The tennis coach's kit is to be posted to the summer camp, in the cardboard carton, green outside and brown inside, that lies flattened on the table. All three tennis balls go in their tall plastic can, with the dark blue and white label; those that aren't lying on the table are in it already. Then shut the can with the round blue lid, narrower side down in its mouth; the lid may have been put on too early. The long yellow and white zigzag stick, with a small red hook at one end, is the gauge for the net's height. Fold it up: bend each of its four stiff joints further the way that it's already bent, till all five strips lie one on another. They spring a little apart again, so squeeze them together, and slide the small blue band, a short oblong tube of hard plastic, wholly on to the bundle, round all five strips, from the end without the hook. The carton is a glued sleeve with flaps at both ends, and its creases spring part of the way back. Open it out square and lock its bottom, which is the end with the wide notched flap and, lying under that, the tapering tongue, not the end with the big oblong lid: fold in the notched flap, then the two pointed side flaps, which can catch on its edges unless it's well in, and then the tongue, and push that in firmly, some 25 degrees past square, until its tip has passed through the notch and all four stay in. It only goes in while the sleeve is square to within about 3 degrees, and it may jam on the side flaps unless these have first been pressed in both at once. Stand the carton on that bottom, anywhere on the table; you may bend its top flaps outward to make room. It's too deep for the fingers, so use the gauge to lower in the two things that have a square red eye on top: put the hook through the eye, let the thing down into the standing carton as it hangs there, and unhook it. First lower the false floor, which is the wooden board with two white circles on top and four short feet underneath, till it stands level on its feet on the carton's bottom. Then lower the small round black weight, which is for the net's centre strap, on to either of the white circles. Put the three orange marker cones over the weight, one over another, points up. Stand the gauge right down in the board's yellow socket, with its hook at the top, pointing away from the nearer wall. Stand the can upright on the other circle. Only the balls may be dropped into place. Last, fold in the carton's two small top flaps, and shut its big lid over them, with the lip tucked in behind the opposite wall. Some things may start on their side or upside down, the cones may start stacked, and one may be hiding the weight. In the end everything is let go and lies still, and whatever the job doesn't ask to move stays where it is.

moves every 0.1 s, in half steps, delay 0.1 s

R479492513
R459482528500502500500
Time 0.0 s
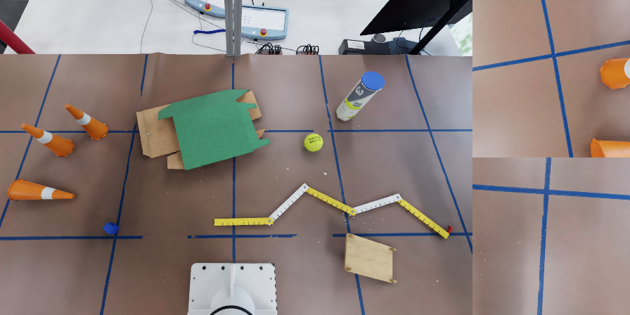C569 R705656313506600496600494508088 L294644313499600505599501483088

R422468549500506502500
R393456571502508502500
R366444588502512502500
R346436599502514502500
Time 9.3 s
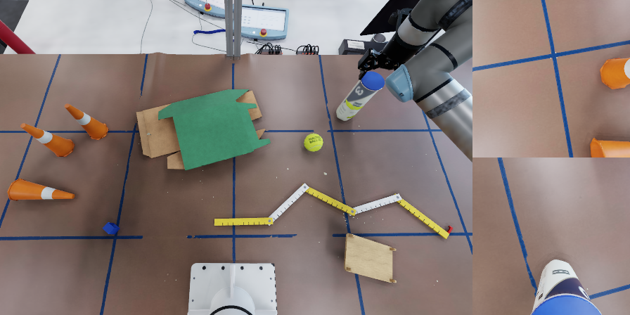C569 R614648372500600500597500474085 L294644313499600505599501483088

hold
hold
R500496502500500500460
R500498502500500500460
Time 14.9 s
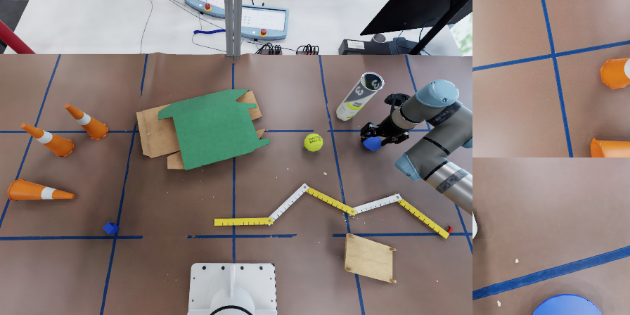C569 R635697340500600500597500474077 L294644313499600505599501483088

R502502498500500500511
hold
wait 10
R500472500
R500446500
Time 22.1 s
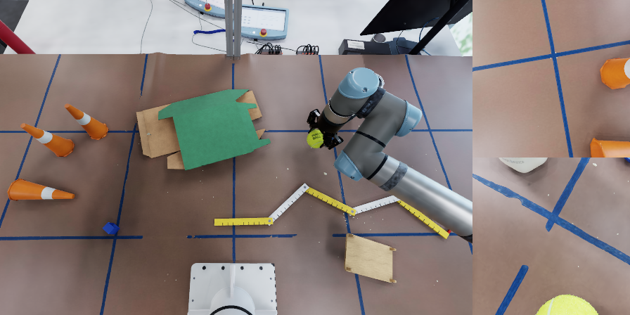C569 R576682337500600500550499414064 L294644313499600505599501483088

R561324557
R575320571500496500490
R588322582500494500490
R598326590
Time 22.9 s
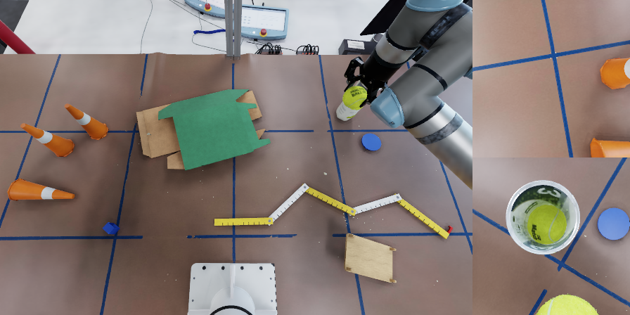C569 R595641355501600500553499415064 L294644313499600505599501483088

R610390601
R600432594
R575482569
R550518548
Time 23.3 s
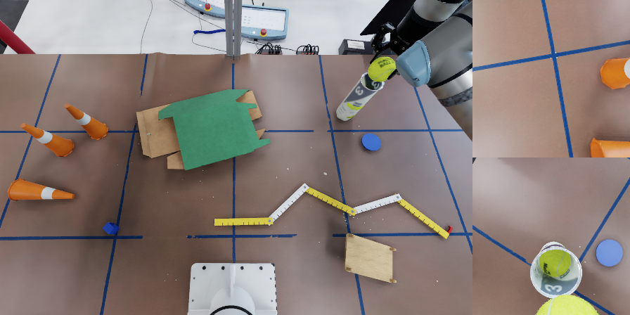C569 R608627367501600499554499416064 L294644313499600505599501483088

R529526529
R515524515
R506516508
R504510502
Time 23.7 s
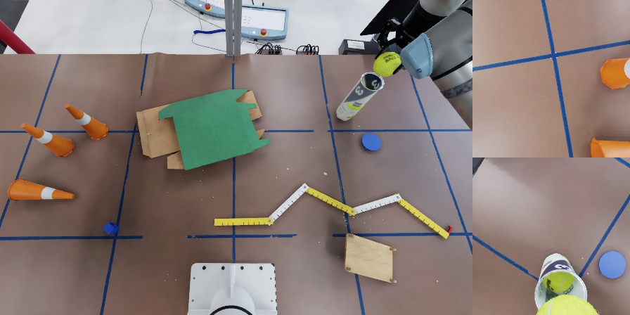C569 R613629372501600500555499416064 L294644313499600505599501483088

R500506500
hold
hold
hold
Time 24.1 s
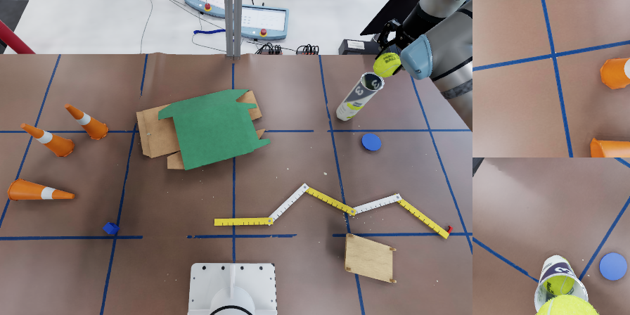C569 R613630372501600499554499416064 L294644313499600505599501483088

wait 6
R500518504
R502538506
R502554506
R506568504
R506566502
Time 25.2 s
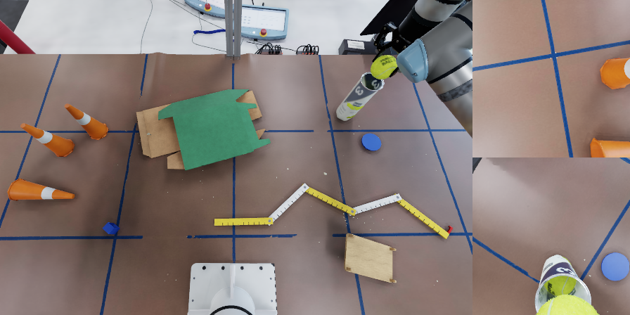C569 R613633372501600500555499416064 L294644313499600505599501483088

R504562502
R504546500
R504530500
R504518500500498500524
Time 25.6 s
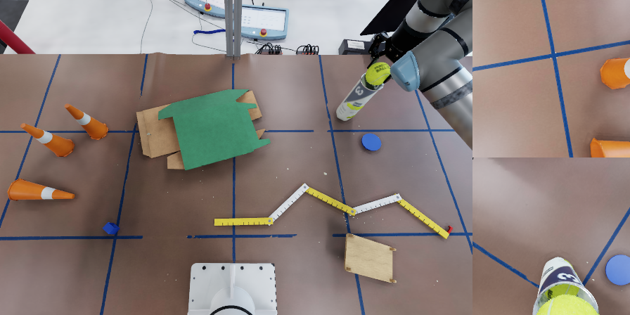C569 R613640373501600500555499416064 L294644313499600505599501483088

R504510500500498500524
R504508500500498500524
R504506500500500500524
R504504500500500500517
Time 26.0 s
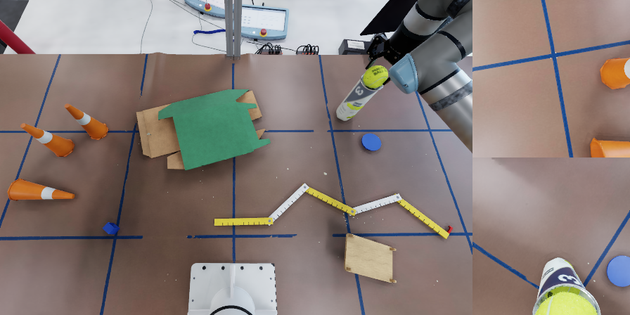C569 R613641373501600500555499417078 L294644313499600505599501483088

R504504500
R504504500
R504504498
R504504498
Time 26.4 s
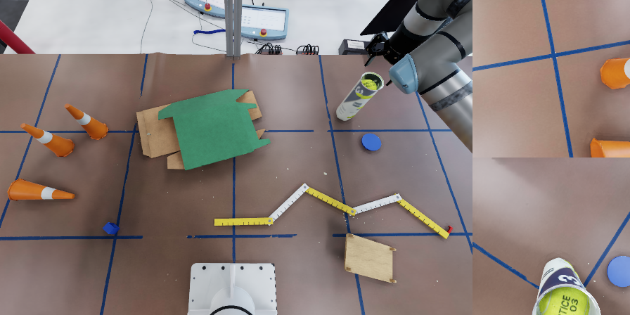C569 R614642373501600500555499417088 L294644313499600505599501483088

R504504498
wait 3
R500476500
R500450500
R502414498500498500500
R504382496500494500500
R528418457500482502500
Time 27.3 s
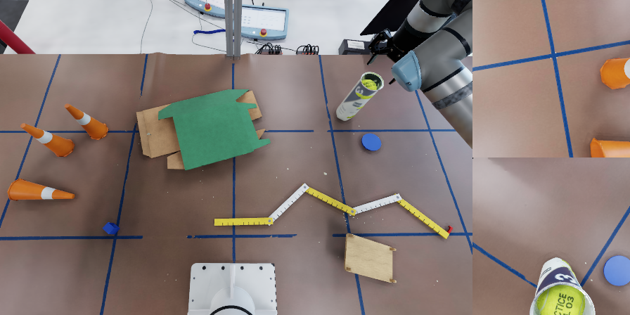C569 R614636372501600499556499417088 L294644313499600505599501483088

R553460418500470502500
R571524389500456502500
R587576370500446500500
R588614366500442500500
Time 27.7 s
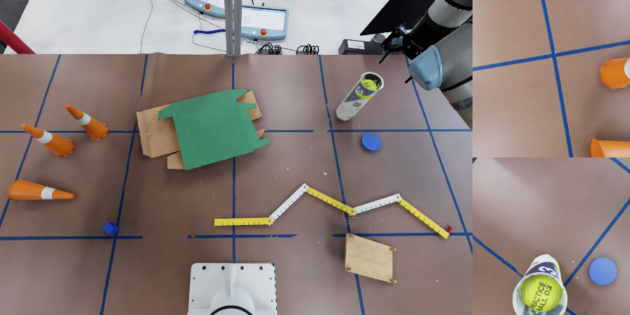C569 R619632364500600499564499423088 L294644313499600505599501483088

R584638364500440500500
R579656375502446500500
R571670387502454500500
R551682418502468500500
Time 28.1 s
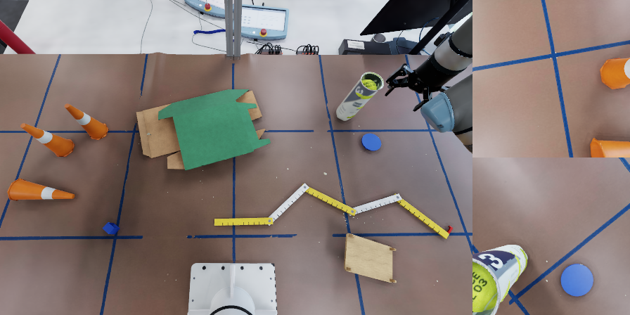C569 R629648349500600500581499441088 L294644313499600505599501483088

R534690445500480500500
R521678467500490500500
R511662482
R506632490
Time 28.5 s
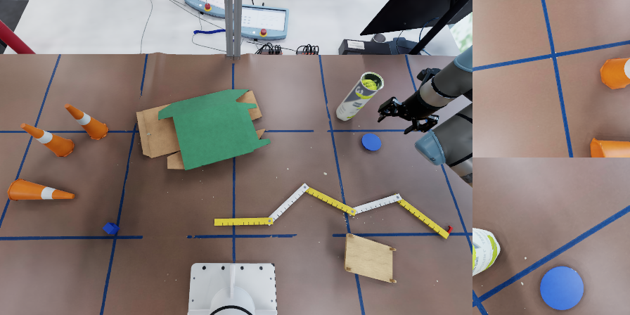C569 R634672340500600500587500450088 L294644313499600505599501483088

R502610496
R502574498
R500548500
R498526502
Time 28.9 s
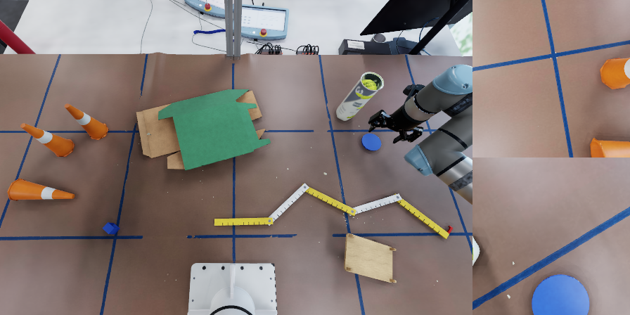C569 R635684340501600500587500450088 L294644313499600505599501483088

R498512502
R498504502
hold
hold
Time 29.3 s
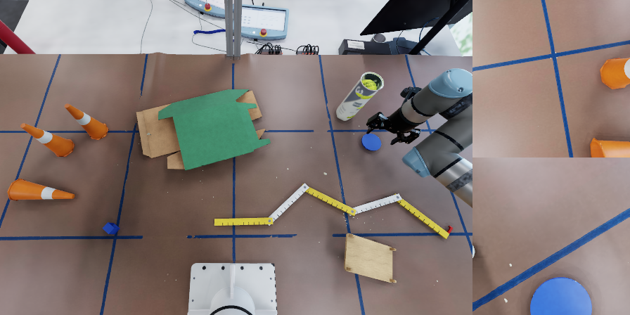C569 R635686340500600500587500450088 L294644313499600505599501483088

hold
R498518502
R496538504
R498554504
R498564504
R498560502
R498552502
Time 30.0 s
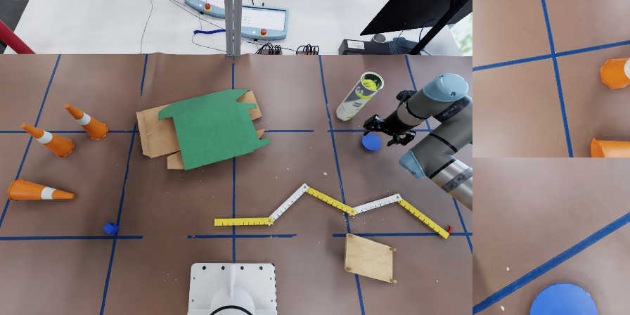C569 R635692340500600500587500450088 L294644313499600505599501483088

R500536500
R500522500
R500512500
R500506500
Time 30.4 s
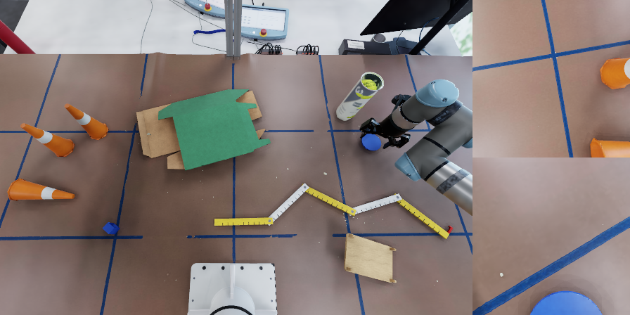C569 R635697340500600500587500450088 L294644313499600505599501483088

hold
hold
R500502500500500500460
R500502500500500500460
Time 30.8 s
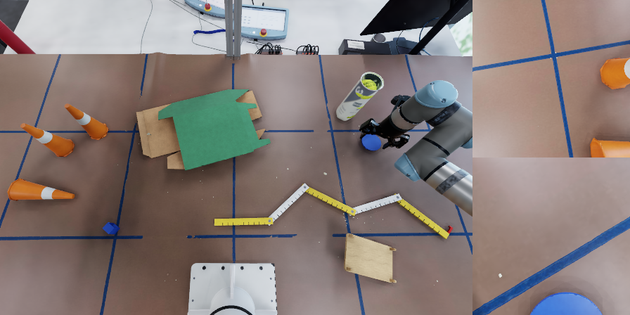C569 R635697340500600500587500450088 L294644313499600505599501483088

R500500500500500500460
hold
R500500500500500500460
R500494498500500500460
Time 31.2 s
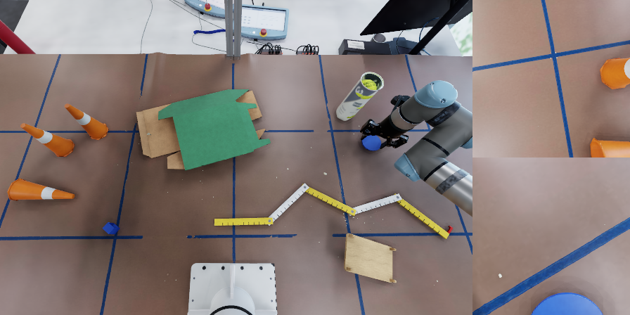C569 R635697340500600500587500450073 L294644313499600505599501483088

R500494498500500500460
R500494500
R502496500
R502496500
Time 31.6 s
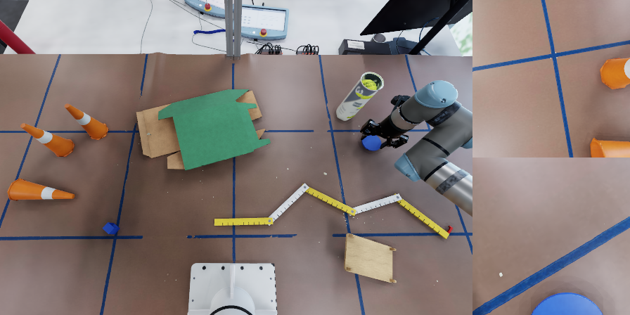C569 R635697340500600500587500450073 L294644313499600505599501483088

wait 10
R500476500
R500450500
R500406500500488500490
R500370500500478500490
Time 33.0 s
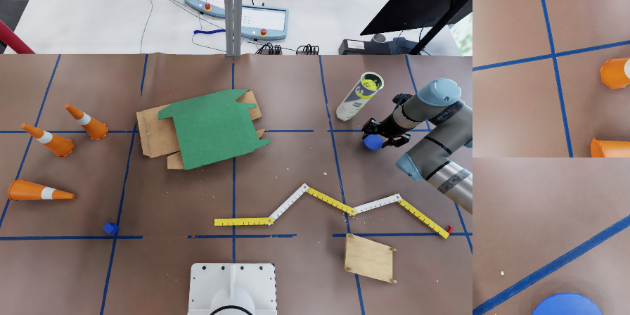C569 R635693340500600500587500450073 L294644313499600505599501483088

R500332500500460500490
R500306498500444500490
R492290510500430500490
R485282521500420500490
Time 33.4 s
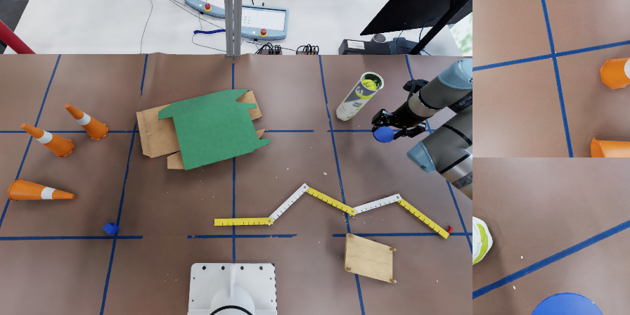C569 R635676340500600500593500463073 L294644313499600505599501483088

R466290549500412500490
R449298574500408500490
R430318601500406500490
R417332622500406500490
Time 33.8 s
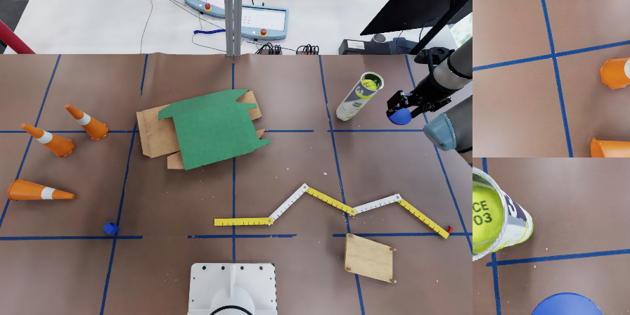C569 R630648347500600500600500503073 L294644313499600505599501483088

R408360638500412500490
R402386648500418500490
R415446628500434500490
R432498603500448500490
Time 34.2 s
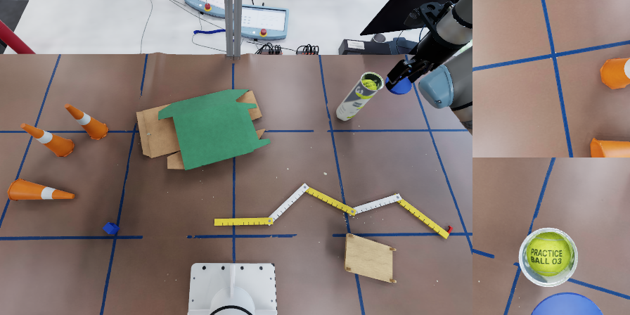C569 R621633361500600500594500535073 L294644313499600505599501483088

R455536568500466500490
R472558539500478500490
R483552521500488500490
R490538510500494500490
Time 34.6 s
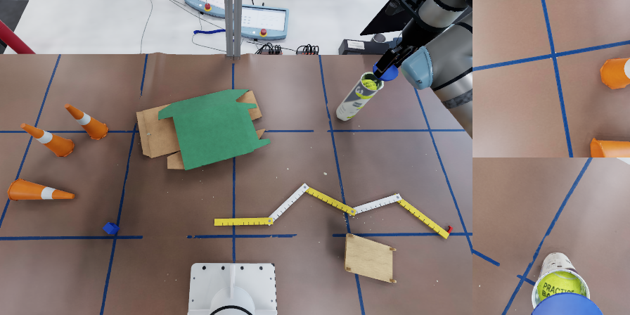C569 R615635371500600500587500550073 L294644313499600505599501483088

R494522504
R496514502
R498508500
R498506500
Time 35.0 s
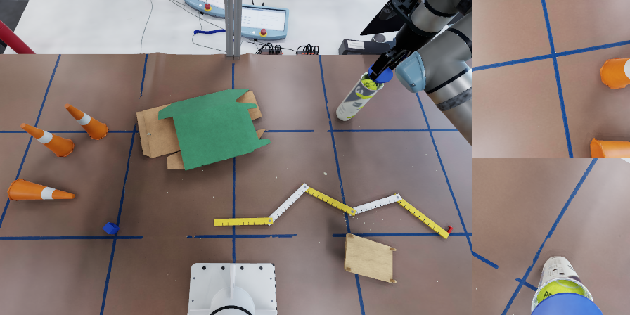C569 R614638372500600501586500552073 L294644313499600505599501483088

R498506500
R498504500
R498504500
hold
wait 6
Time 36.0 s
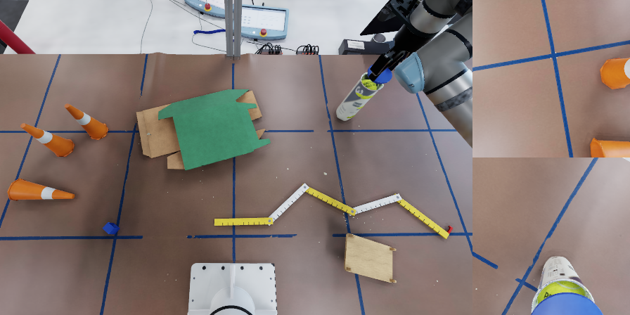C569 R614639372500600500586500552073 L294644313499600505599501483088

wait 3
R502512500490500494490
R502524498479500487490
R502530498477500485490
R502532498477500485490
R500528500484500491490
R498524500490500494490
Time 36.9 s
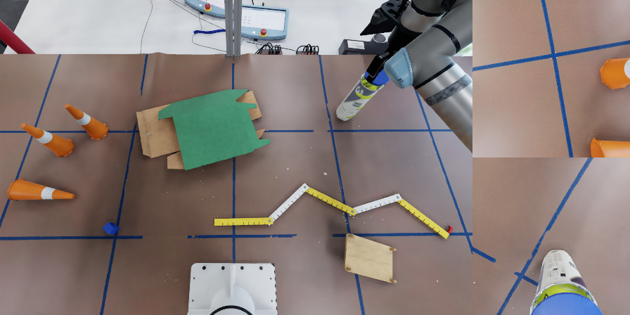C569 R614642372505600492586499552073 L294644313499600505599501483088

R496518504494500496490
R496514506
R496512506504500502490
R498510504510500506490
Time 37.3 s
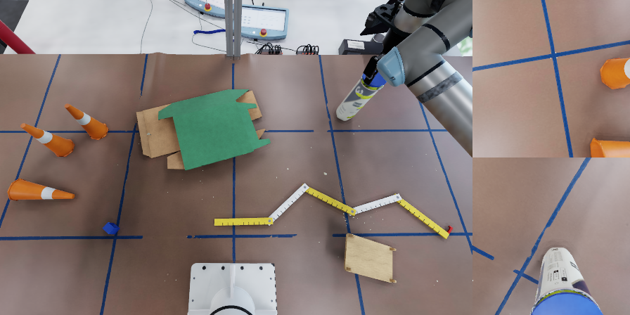C569 R613644372507599489586499552073 L294644313499600505599501483088

R498510502516500509490
R502510498521500513490
R502510496521500513490
R502510494521500513490
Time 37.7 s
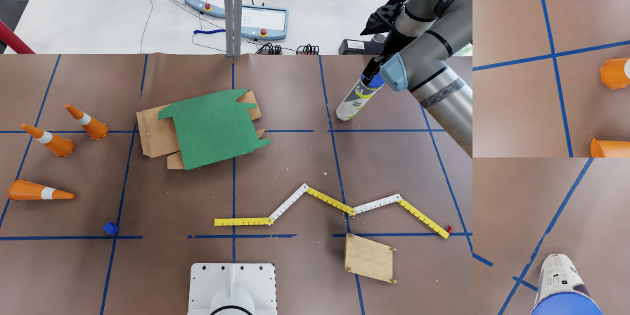C569 R613645373504600495586499552073 L294644313499600505599501483088

R502508494514500509490
R502506496508500506490
R502504496504500504515
R502502498502500502515
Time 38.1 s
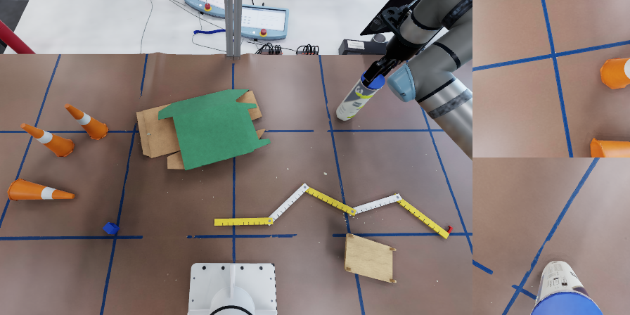C569 R613646373500600502586499552073 L294644313499600505599501483088

R500500498500500502515
R500500498500500500515
R500500498500500500511
hold
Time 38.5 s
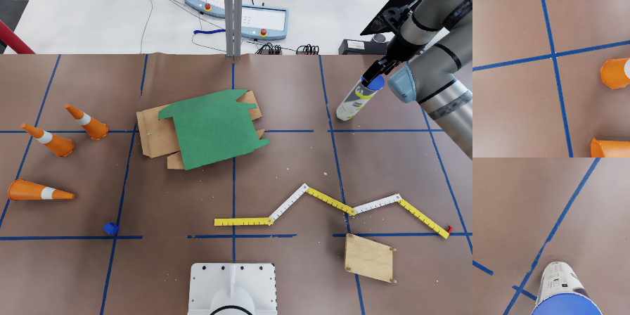C569 R613646373499600502586500552088 L294644313499600505599501483088

hold
hold
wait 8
R500474500 L528504493500496500460
R500448500 L554508488500492498460
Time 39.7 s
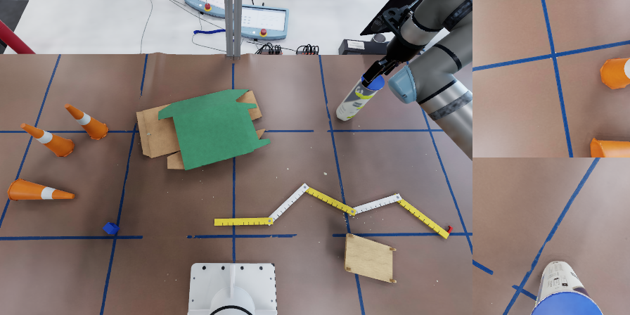C569 R613646372499600502586499552088 L294644313499600505599501483088

R515420475500498500460 L599514476500484496460
R528396451500496500460 L635518466500476494490
R554422404500494500460 L670522459500468492473
R576452363500492500490 L694524452498462492488
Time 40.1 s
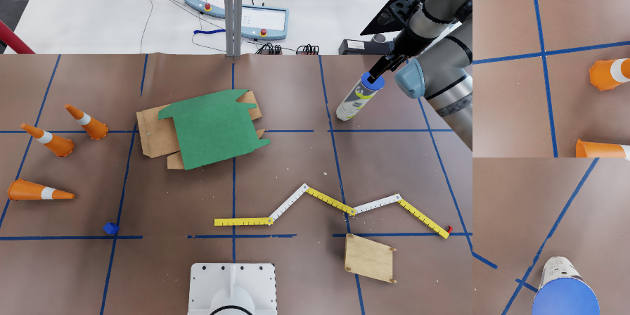C569 R615639370500600502585499552081 L304645311500600505599500489053

R593494332500490498473 L710526447498456490500
R600524316500490498487 L718528445498452490500
R604544309500488498500 L722528442495448488500
R604558305498488498500 L724528442495444488500
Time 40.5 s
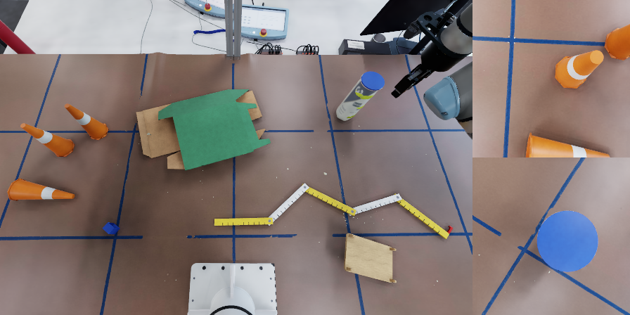C569 R625636351500600502583499555047 L328649305503600505600497507047

R604566305498486498500 L724528442495442486500
R604570303498486498500 L726528442493440486500
R604570303500486496500 L726528440493438486500
R602570303500486496500 L726528440493436486500
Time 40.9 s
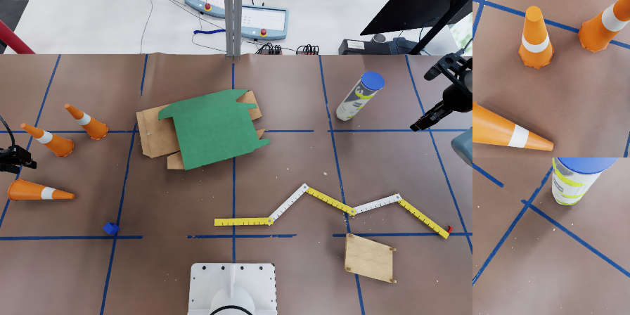C569 R638644328501600501580499560047 L355652299507600504595492530047

R602570305500486496500 L726528442491436486500
R602570305500486498500 L726528442491434486500
R604570305500486498500 L726528442489434486500
R604572305500486498500 L728528442489434486500
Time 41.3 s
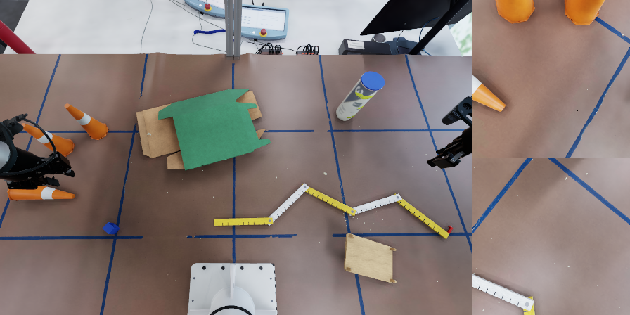C569 R651653304502600501577498564047 L382656292512599503583489555047

R604576307500486498500 L728528442489434486500
R602582309498486498500 L728528440487434487500
R598596318498488498500 L728528440487436487500
R595608326498488498500 L726528440485436487500
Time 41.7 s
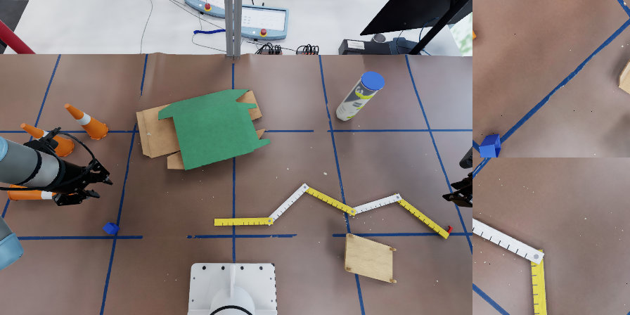C569 R664665278503600500572497569047 L412660285517599503561488578047

R576616361500490498500 L726528440485438487500
R561620391500492498500 L726528442485438489500
R541610430 L724532442485440489500
R524598459 L726532442486442491500
